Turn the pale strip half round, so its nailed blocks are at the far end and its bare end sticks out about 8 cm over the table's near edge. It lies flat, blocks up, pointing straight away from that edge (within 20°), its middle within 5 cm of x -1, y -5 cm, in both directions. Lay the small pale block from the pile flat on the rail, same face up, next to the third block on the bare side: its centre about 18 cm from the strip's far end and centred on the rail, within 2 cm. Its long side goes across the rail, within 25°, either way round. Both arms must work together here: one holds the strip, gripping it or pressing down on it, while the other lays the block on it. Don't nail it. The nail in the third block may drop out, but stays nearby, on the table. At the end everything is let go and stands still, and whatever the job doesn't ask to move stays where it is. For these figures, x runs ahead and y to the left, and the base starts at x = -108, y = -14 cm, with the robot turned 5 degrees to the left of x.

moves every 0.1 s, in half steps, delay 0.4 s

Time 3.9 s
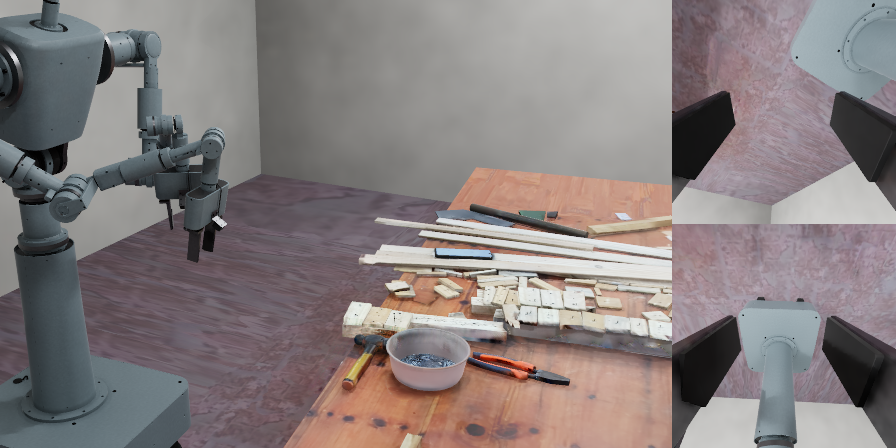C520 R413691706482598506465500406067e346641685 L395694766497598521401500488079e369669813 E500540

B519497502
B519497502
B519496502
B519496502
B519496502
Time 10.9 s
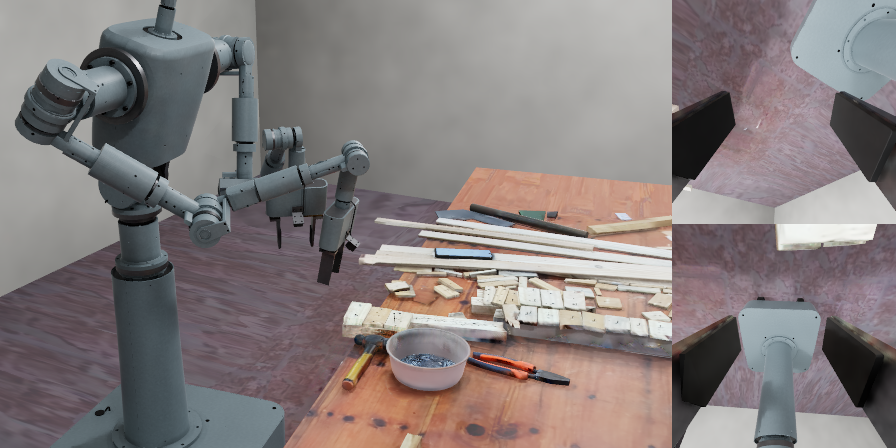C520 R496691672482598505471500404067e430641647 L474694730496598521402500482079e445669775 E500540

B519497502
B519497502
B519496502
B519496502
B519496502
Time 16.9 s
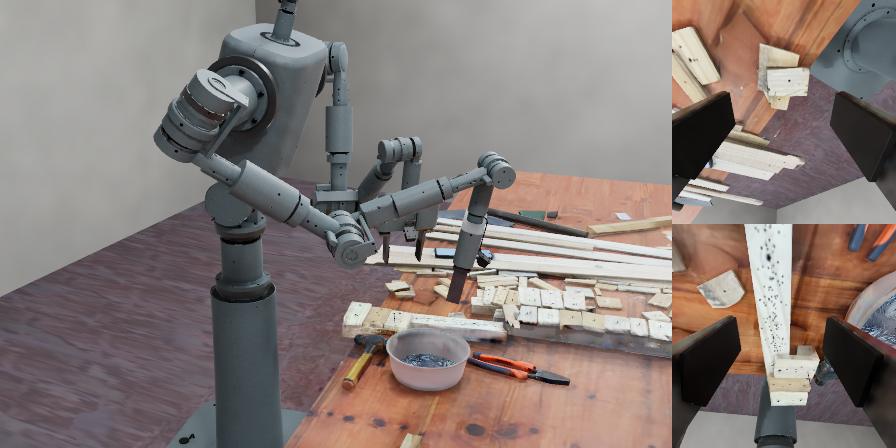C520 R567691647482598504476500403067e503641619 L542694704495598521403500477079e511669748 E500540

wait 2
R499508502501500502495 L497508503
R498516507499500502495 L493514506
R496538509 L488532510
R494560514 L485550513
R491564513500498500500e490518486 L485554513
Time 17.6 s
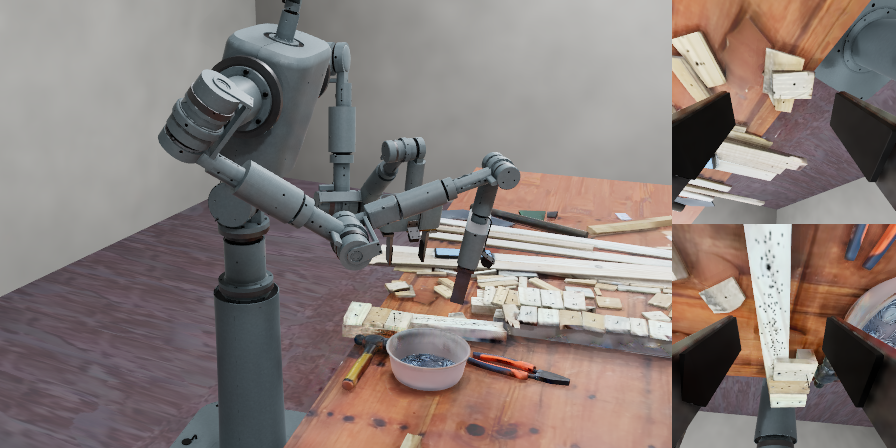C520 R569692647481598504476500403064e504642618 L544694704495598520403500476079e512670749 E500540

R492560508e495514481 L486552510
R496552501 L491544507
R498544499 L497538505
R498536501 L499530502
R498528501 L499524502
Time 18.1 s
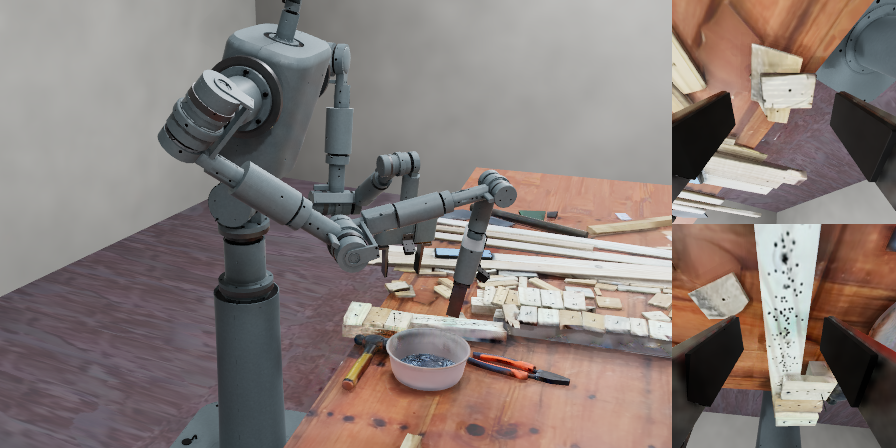C520 R568705651481598504477500403063e503643618 L540706706495598520403500477079e508672755 E500540

R498518499 L501516502
R498510499 L501508502
R500506500e507500488
Re507500488
R501500496
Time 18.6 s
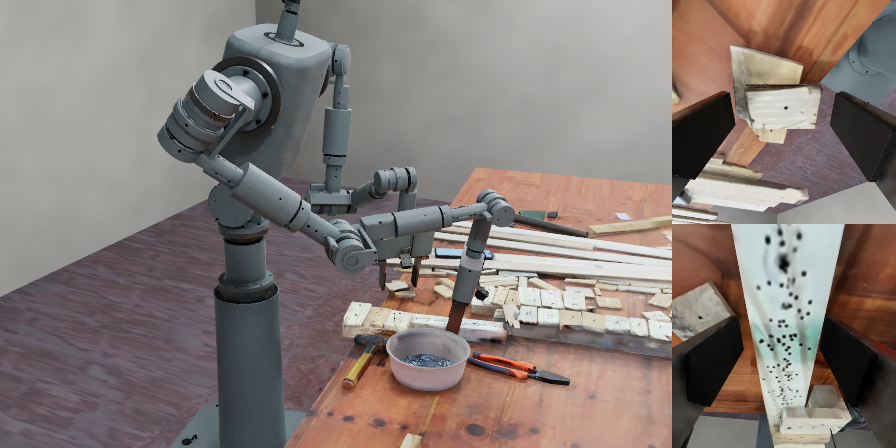C520 R568714651481598504477500403063e502645617 L540713706495598520403500477079e506673759 E500540

hold
hold
hold
hold
R499498498500500500460 L499502502500500500467
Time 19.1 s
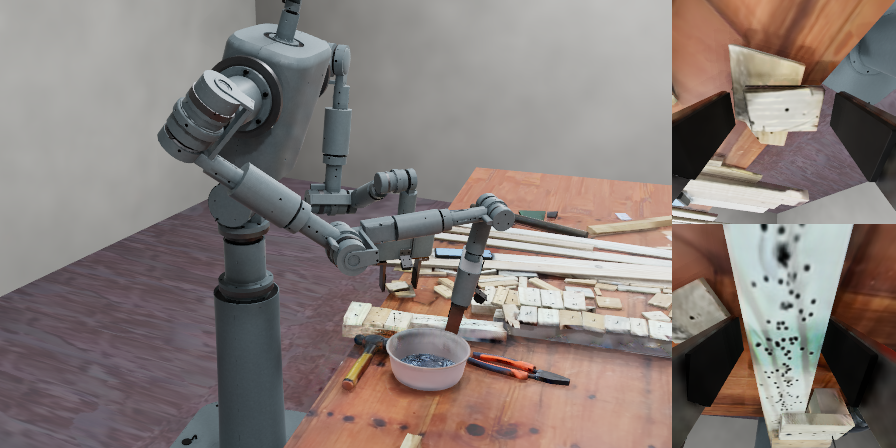C520 R567715651480598504477500403063e502645615 L540713706495598520403500477079e506673759 E500540

R500496500501500502460 L499500502500500500467
R500498500500500500460 L501500502500500500484
R500500500500500500460 L500500500500500500490
R500500500500500500460 L498500501500500500490
L500500500500500500490
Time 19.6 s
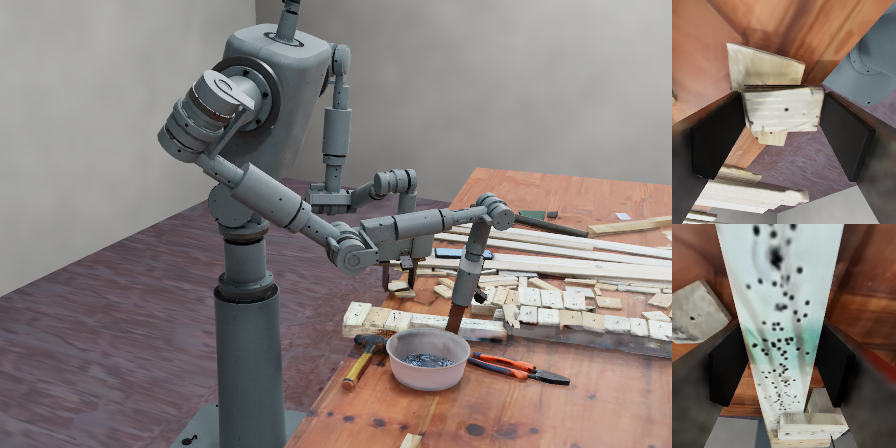C520 R567715651480598504477500403046e502645615 L540714706495598521403500477059e506673760 E500540

R496488499 L501492502
R494474502 L500484500
R494452502 L501466504
R492430502 L504450507
R495424504e514492492 L509448516
R495426504e518488491 L513450523
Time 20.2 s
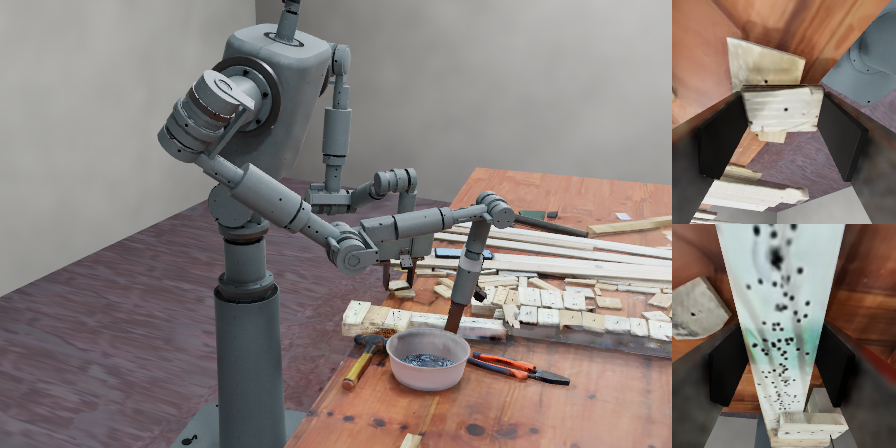C520 R566712651480598504477499403046e502645615 L540712707495598521403500477056e506673759 E500540

R498448499 L509464518
R501468502 L508478512
R500484500 L504490507
R500496500
hold
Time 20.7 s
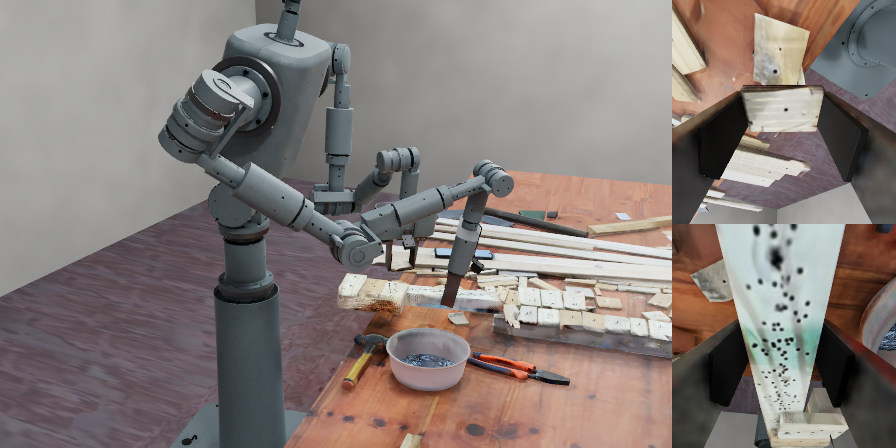C520 R564696652480598504477499403046e504644614 L541700711495598521403500477056e509672757 E500540

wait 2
R499500498500496500490 L498500501500496500490
R495500497500490500490 L498500501500492500490
R488500495500482500490 L500500500500482500490
R485500492500474500490 L499500498500472500490
R480500489500462500490 L498500499500468500490
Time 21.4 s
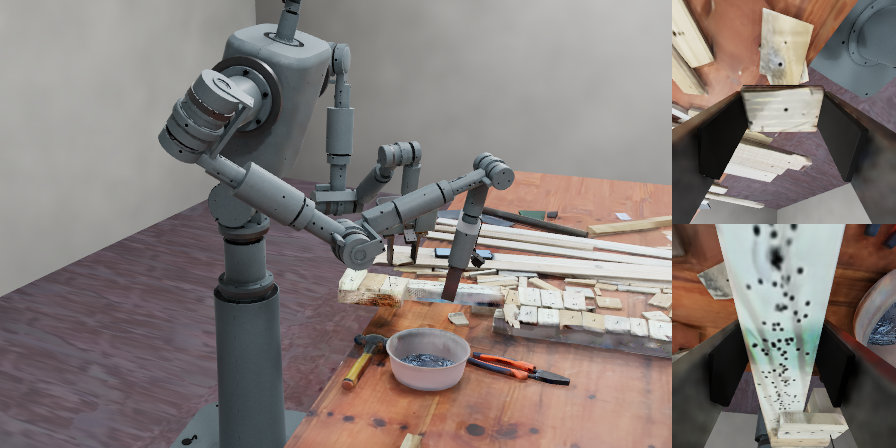C520 R564693651480598504477499403046e504644614 L542698712495598521403500476056e510672757 E500540

R473500487500454500490 L498500499498464501490
R471500485500450500490 L499502498498462501490
R469502484500446500490 L501502498500462500490e495498489
R469502484500446500490 L507500496500464500490e504498491
R471500485500446500490 L513498494500464500490
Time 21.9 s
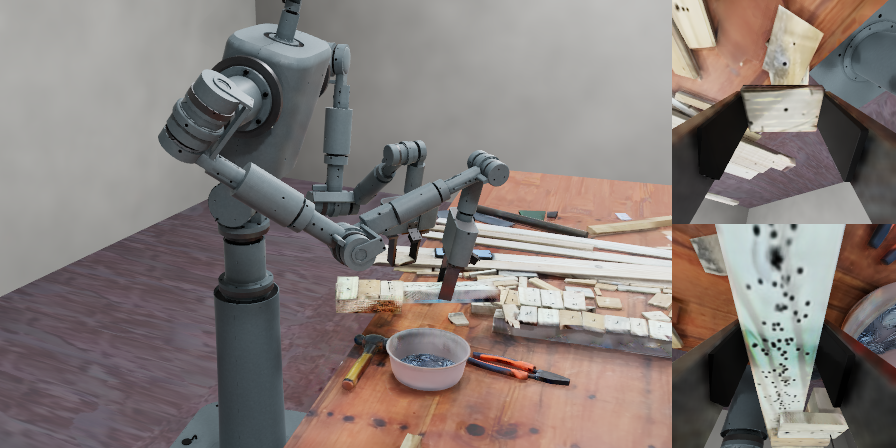C520 R560692650480598499504500400046e504645612 L542698713491598519411500455056e507672753 E500540

R472500489500444500490 L514500492500462500490
R472502489498444501490 L518500491501464502490
R473502491498446501490 L522500490501466502490e518494491
R473500493499446498490 L523500487500468500490e525496501
R474500497499444498490 L526500491500476500490
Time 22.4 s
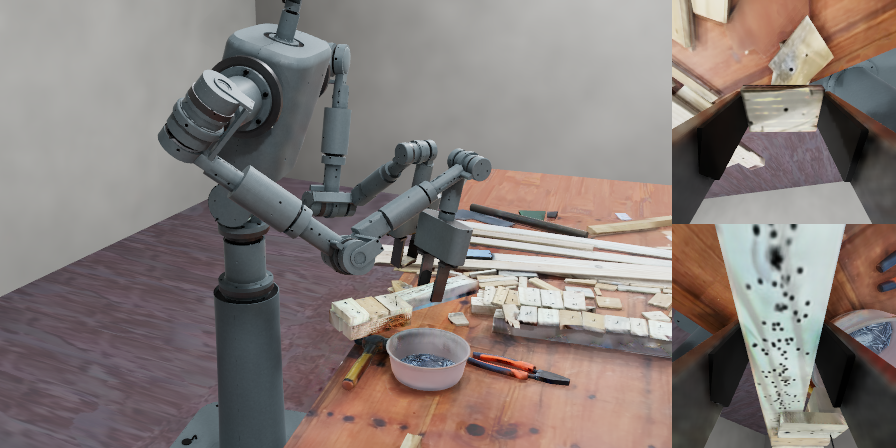C520 R551692646483598488558500418046e502649605 L544698712484598514435500424056e505671749 E500540

R475502499500444500490e486514487 L526498489500480500490
R477500500500444500490e485514492 L524498489500486500490
R476500503500446500490 L524500489500492500490e537496515
R477502506500446500490 L526500489e544496523
R479502508500444500490 L529500494
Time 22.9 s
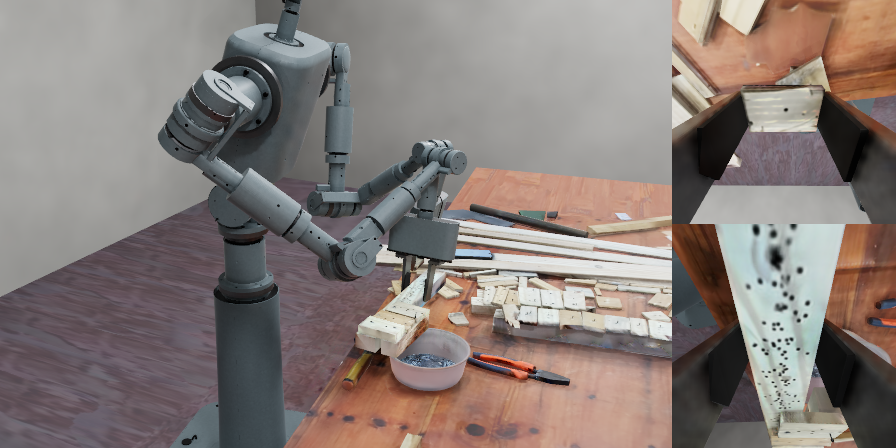C520 R544692645491598481589499455046e500652600 L550698709481598510455500411056e508670746 E500540

R480500510500444500490e488510493 L526500491
R480500512498444501490e483512498 L524500489
R478502517500446500490 L522498490e538492517
R482500517500444500490 L522498490e542492524
R484500517500444500490 L520500497
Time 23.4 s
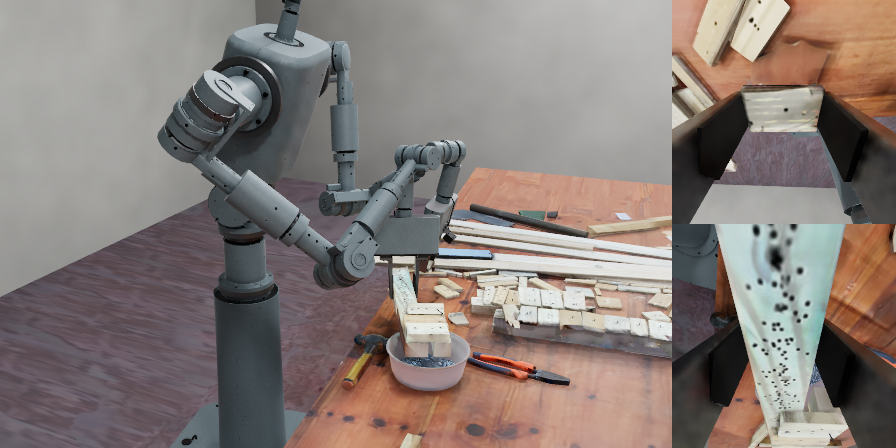C520 R538692647502598479600500508046e499654595 L557698706480598509460500408056e516668746 E500540

R484500519500446500490e480514501 L513500496
R484500519498446501490e472520510 L510500497
R480502524500446500490 L506500498e522496519
R485506521500452500490 L500500494e522496521
R488510518500460500490e479514500 L498500494
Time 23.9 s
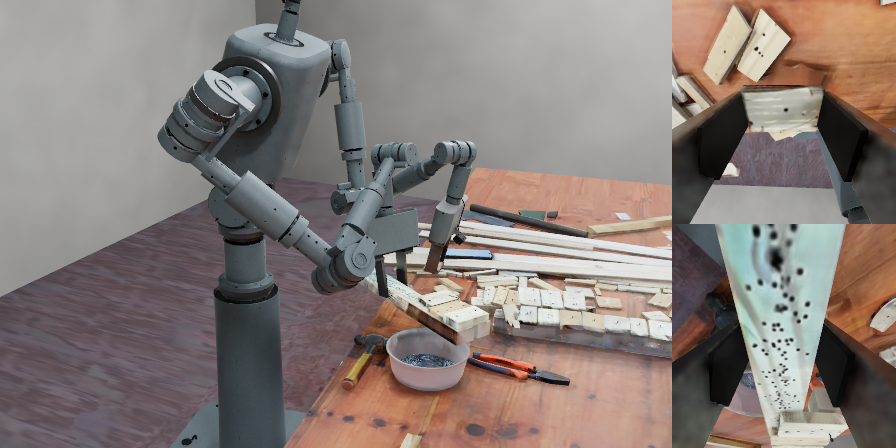C520 R533692652512598483581500558046e498655592 L562698704480598509460500408056e524666748 E500540

R493524512500468500490e462526504 L492500479
R489536511501476502490 L488500470
R491544505500484500490 L482500457e509494489
R494548502500490500490e456526500 L477500448e513492486
R496546499e447528511 L475498439
